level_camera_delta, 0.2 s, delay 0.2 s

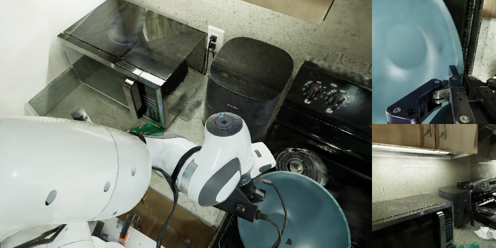R 164 722 210, 27 95 -14, -85 30 43, 6. Camera 900, 0 84 54, 100 0 0

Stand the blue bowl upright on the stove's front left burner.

R499501500500500500539
